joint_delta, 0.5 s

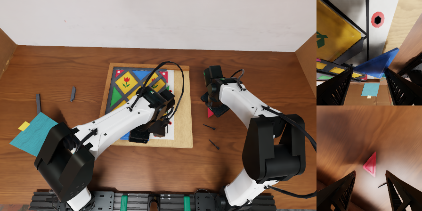R joints 8 108 73 -46 18 60, 380 -258 62, 19 -28 -94, -82 -57 0, 64. L joints -43 108 82 -78 -14 48, 248 80 104, 2 34 -94, -100 2 -1, 67. Camera 48 -1 751, 43 -1 -90, 1 -100 2

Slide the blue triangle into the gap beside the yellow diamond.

R500500500500500500501 L500507478526500501489
